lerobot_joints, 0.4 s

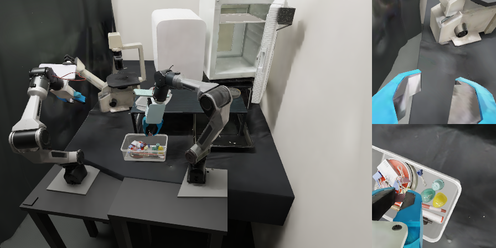R joints 50 69 -58 6 68 163, 142 -52 116, 11 24 -96, 36 -91 -18, 17. L joints 9 51 -66 -1 66 142, 270 324 202, 72 2 -69, 6 -100 3, 40. Camera -714 -240 786, 81 2 -58, 3 -100 1
{"right_j1.pos": 50.1, "right_j2.pos": 69.5, "right_j3.pos": -58.1, "right_j4.pos": 5.7, "right_j5.pos": 67.8, "right_j6.pos": 162.6, "right_grip.pos": 12, "left_j1.pos": 9.3, "left_j2.pos": 51.2, "left_j3.pos": -65.9, "left_j4.pos": -0.8, "left_j5.pos": 65.8, "left_j6.pos": 141.6, "left_grip.pos": 30}

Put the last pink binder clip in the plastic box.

{"right_j1.pos": 63.3, "right_j2.pos": 85.2, "right_j3.pos": -70.4, "right_j4.pos": 0.6, "right_j5.pos": 65.5, "right_j6.pos": 167.3, "right_grip.pos": 2, "left_j1.pos": 9.3, "left_j2.pos": 51.2, "left_j3.pos": -65.9, "left_j4.pos": -0.8, "left_j5.pos": 65.8, "left_j6.pos": 141.6, "left_grip.pos": 30}
